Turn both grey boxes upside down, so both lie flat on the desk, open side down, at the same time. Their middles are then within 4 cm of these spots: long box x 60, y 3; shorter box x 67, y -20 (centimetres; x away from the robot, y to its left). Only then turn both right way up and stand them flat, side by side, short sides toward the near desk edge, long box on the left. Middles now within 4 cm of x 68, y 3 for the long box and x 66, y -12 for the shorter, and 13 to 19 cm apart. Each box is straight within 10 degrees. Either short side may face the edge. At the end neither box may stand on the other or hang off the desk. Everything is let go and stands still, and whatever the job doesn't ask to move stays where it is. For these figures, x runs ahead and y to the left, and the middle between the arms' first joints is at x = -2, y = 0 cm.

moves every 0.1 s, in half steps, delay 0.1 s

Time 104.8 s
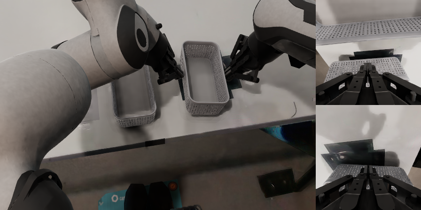C562 R541704380450587495506498400001e588597276 L512700379548587504494499600001e455597271

R457502520 L551526518
R457500520 L551524518498498500499
R457502518e469512517 L551526518
R457506518e469512519 L551528516
R457510518 L551530516
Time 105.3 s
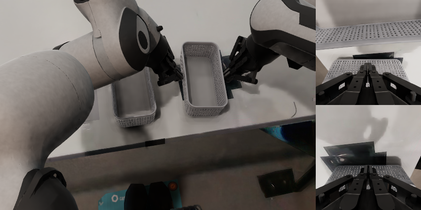C562 R541706380451587496506498400001e587598277 L512703379547588503494500600001e455599272

R457506516 L551528516
R457502516 L551524516
R459500516 L553520517
R459500516 L553518517
R459500516 L553516517
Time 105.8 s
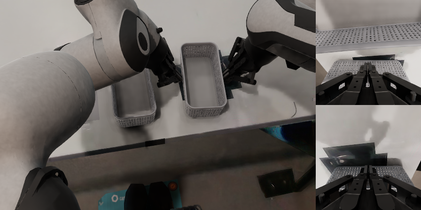C562 R541707381452588496506498400001e586598278 L512704379547588503494500600001e455600273

R459500516 L553516517
R459500516 L553516517
R459500516 L553516517
R483490517502498498499 L531510516500496502499
R505480516502498494499 L509502514500496506499
R521470515502498494499 L496492510500496506499
R535458514502498494499 L480480505500496504499
R535432512502498494499 L476452507
R532408510502496494499 L476428505
R526376503502496494540 L480400499498496504540
